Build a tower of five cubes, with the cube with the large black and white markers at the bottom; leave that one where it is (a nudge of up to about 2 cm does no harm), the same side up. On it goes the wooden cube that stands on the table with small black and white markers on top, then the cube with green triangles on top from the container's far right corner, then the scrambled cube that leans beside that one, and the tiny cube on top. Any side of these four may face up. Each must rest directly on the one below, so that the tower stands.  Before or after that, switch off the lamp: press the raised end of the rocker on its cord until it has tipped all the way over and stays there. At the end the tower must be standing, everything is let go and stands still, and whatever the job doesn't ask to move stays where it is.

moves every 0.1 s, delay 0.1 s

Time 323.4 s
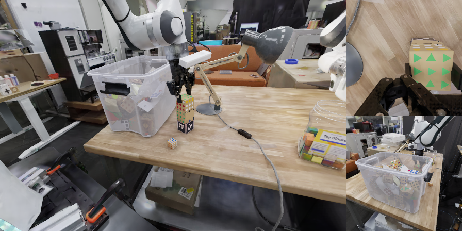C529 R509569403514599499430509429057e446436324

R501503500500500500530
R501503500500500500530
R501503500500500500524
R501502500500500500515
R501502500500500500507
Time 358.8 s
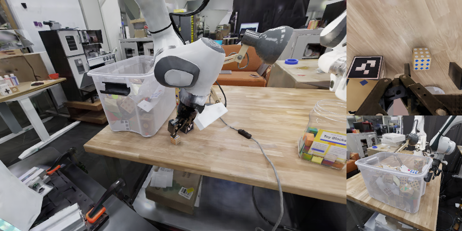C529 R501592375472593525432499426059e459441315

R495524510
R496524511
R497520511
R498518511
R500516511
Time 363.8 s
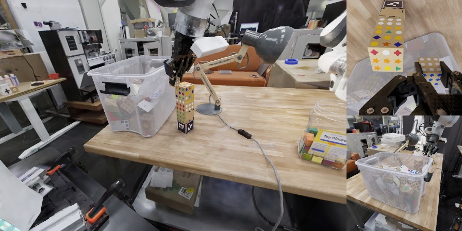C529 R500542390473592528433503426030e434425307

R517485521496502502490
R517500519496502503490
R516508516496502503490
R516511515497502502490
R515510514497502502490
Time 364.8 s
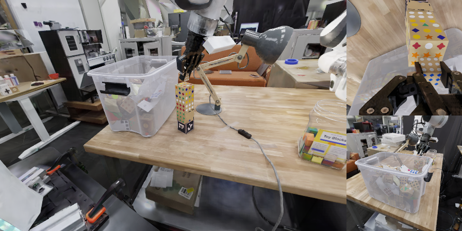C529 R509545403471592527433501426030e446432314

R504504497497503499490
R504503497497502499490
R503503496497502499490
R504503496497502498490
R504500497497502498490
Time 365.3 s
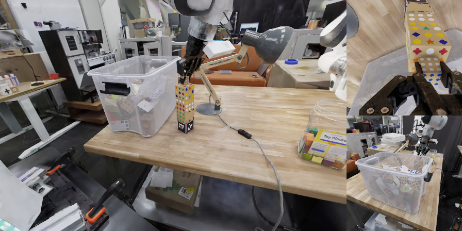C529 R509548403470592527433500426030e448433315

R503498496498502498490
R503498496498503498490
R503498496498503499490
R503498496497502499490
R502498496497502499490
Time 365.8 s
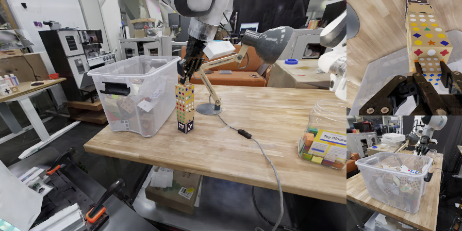C529 R509548403471592527433500426030e448433315

R502498496498502499490
R502498497
R501498497
R501498497
R500498497
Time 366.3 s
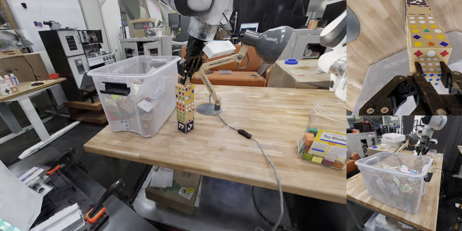C529 R509548403472593526431499427030e448433315

R500498497
R499498498
R498498499
R498498499
R497498500
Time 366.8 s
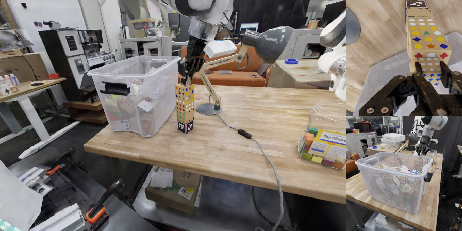C529 R510548402472593526431499428030e448433314

R498499499
R498499499
R498500499
hold
hold
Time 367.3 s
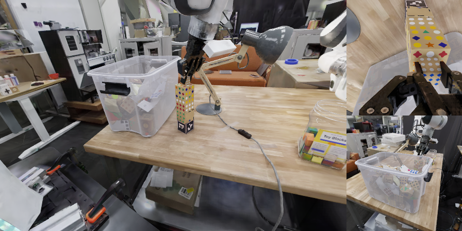C529 R510548402472593526431499427030e448433314

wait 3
R501501500
R501503500
R501503500
R501503501
R501502501500500500530
R501502502500500500530
R501502502500500500530
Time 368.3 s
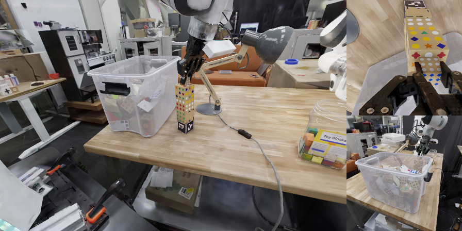C529 R509548402472593525431499428036e448433314

R501502502500500500524
R501502502500500500515
R501502502500500500507
R501502502
R501502502
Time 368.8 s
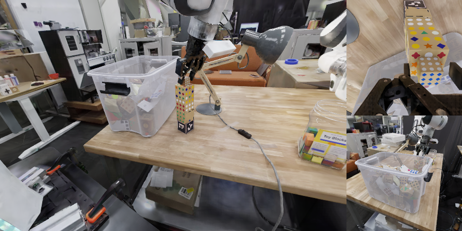C529 R509548402472593525431499428060e448433314

R501502502
R501502502
R501501502
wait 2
R503486499500500500528
R505472497500500500528
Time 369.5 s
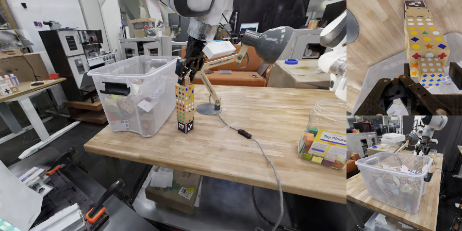C529 R509548402472593525431499427061e447433314

R507451493500500500526
R506435488499500501517
R504434485499500501509
R502440485
R499462487
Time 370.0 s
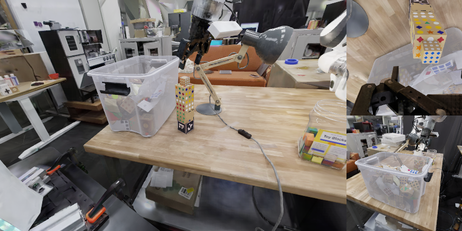C529 R513531402474593527432502427088e444430312

R497480489
R496492491498500503500
R495497491498500503500
R496497492498501503500
R498497493
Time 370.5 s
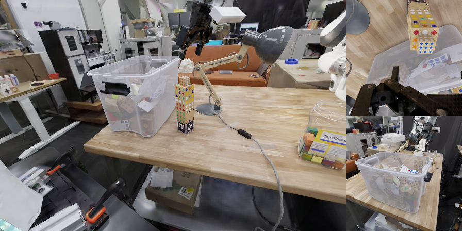C529 R513526401473593526432501427088e442429311

R499496495
R499497497
R499497499
hold
hold
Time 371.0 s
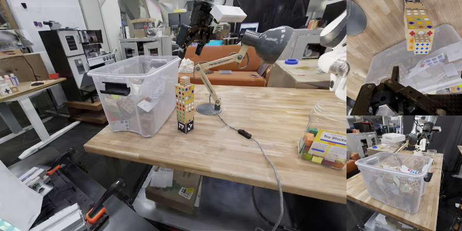C529 R513526399472592526431499428088e442429310

hold
hold
hold
hold
hold
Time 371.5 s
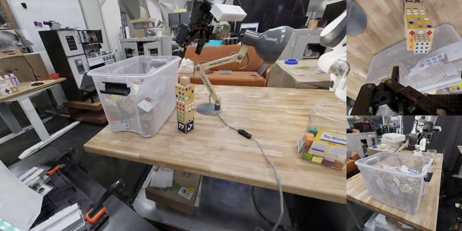C529 R513525399472593525431499428088e442429310

hold
hold
hold
hold
hold
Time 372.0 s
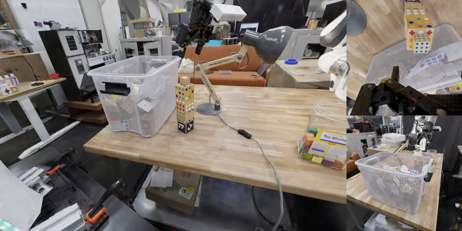C529 R513525399472593525431499428088e442429310

hold
hold
hold
hold
hold
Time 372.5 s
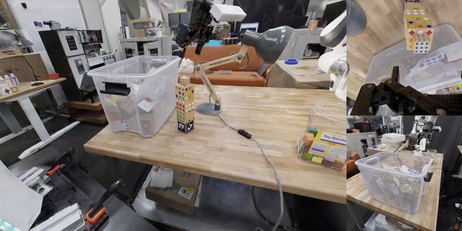C529 R513525399472593525431499428088e442429310

done
